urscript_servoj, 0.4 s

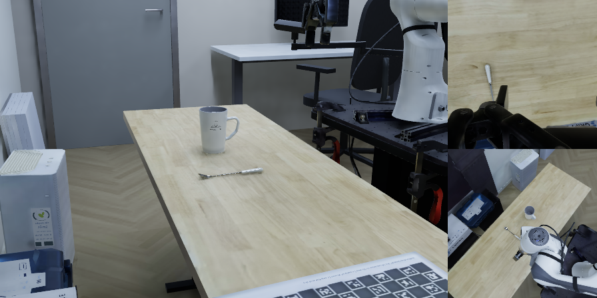R joints 4 -19 11 -146 12 135 15, 434 136 338, 11 13 -99, 14 98 14, 88. Camera 1087 1243 466, -34 -89 -29, -94 35 0
servoj([0.0769, -0.3331, 0.1862, -2.5559, 0.2121, 2.3648, 0.2574])
rq_move(0)

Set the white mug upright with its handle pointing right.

servoj([0.0157, 0.0436, 0.0145, -2.2713, 0.0792, 2.3905, 0.2748])
